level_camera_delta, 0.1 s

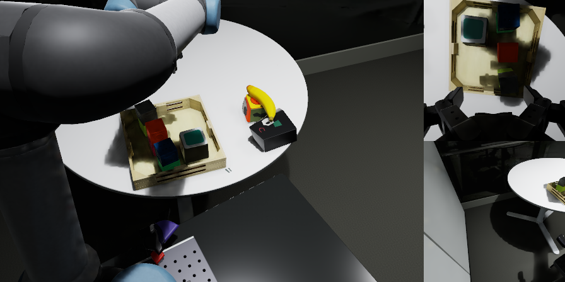R -155 607 761, 0 100 0, -91 0 -41, 85. Camera 854, -1 76 65, 100 1 0

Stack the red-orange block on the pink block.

done
